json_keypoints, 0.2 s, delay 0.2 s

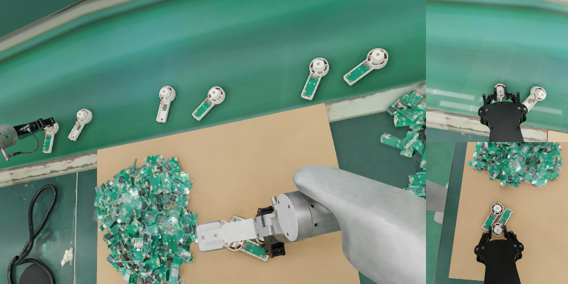R 282 -43 35, -17 46 -87, 94 34 0, 33. L 504 606 36, 44 20 -87, 41 -91 0, 20. Camera 296 -193 707, 23 37 -90, 12 -93 -36
{"right": {"points": [302.3, -97.6, 139.9, 257.6, -51.8, 35.1, 307.0, -33.8, 35.1]}, "left": {"points": [450.4, 582.3, 141.1, 511.9, 587.5, 36.2, 495.2, 624.3, 36.1]}}

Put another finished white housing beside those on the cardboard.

{"right": {"points": [302.0, -97.4, 156.6, 256.3, -51.8, 51.9, 306.8, -33.2, 51.8]}, "left": {"points": [450.1, 582.2, 157.9, 507.3, 596.8, 53.0, 499.1, 615.1, 53.0]}}
